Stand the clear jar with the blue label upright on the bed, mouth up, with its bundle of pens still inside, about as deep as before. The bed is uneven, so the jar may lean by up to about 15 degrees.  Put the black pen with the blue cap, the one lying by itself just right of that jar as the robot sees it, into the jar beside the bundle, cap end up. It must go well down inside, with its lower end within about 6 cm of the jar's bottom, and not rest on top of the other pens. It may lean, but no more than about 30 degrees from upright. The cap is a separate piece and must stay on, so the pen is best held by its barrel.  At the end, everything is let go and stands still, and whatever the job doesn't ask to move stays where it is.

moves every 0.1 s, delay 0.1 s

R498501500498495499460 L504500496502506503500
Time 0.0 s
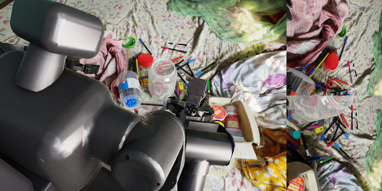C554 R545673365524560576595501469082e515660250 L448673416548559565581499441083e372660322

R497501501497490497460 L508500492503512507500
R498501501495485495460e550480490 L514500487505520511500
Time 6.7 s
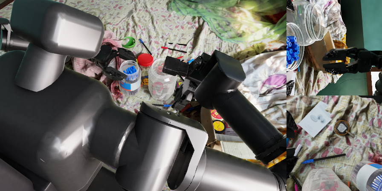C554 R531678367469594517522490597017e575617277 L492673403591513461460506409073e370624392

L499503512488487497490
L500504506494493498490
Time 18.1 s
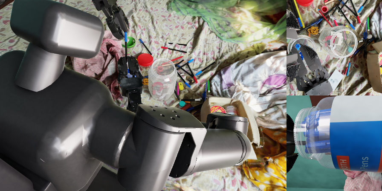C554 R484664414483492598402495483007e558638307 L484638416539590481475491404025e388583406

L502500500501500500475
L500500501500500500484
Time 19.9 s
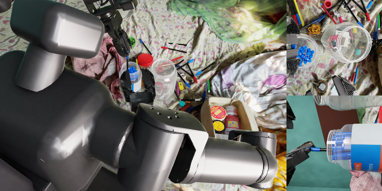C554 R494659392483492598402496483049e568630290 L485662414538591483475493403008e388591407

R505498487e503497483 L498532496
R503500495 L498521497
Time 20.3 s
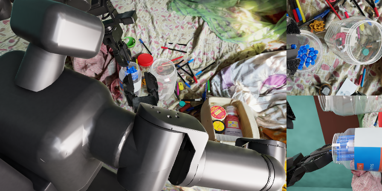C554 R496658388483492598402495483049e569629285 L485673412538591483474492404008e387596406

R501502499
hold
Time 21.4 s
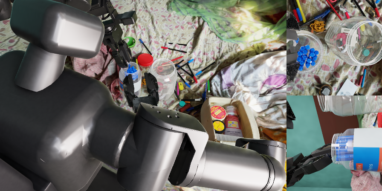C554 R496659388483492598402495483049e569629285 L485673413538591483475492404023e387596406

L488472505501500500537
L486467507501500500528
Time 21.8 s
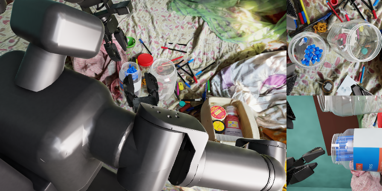C554 R496659388483492598402495483049e569629285 L480663414538591482474492404058e383591406

L491476505
L495487502
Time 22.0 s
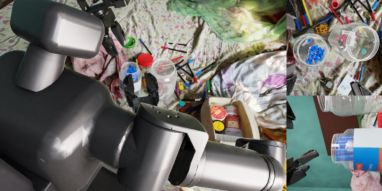C554 R496659388483492598402495483049e569629285 L478657416538591483475492404060e381588405

L498495501
hold
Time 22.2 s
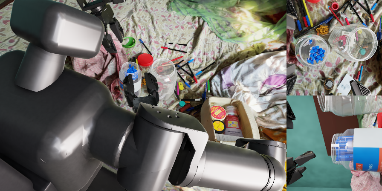C554 R496659388483492598402495483049e569629285 L477655416538591483475492404060e381587405

hold
hold
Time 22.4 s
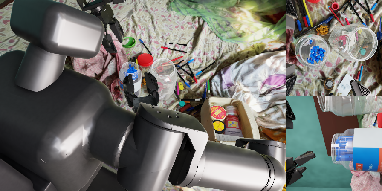C554 R496659388483492598402495483049e569629285 L477655416538591483475493404060e381587405

hold
hold
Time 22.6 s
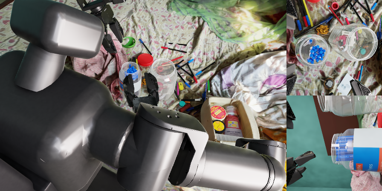C554 R496659388483492598402495483049e569629285 L477655416538591483475492404060e381587405

hold
hold
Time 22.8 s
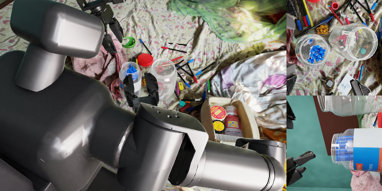C554 R496659388483492598402495483049e569629285 L477655416538591483475492404060e380587405

hold
hold
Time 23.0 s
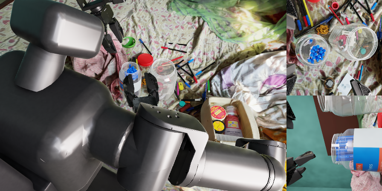C554 R496659388483492598402495483049e569629285 L477655416538591483475492404060e380587405

hold
hold
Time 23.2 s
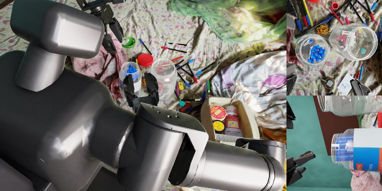C554 R496659388483492598402495483049e569629285 L477655416538591483475492404060e380587405

hold
hold
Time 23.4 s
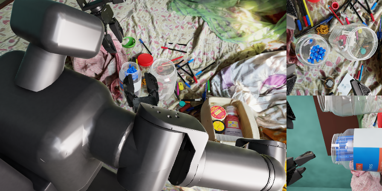C554 R496659388483492598402495483049e569629285 L477655416538591483475492404060e380587405

done
